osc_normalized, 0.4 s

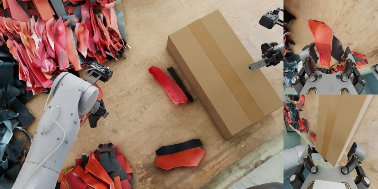R 455 -380 160, 18 68 -71, 37 -71 -60, 119. L 508 130 69, 6 -7 -100, -76 -65 0, 86. Camera 233 65 1119, 24 -9 -97, -34 -94 0

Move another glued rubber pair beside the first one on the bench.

[0.000, 0.000, 0.000, 0.000, 0.000, 0.000, -1.00, -0.040, -0.104, -0.001, -0.001, 0.002, 0.082, -0.09]
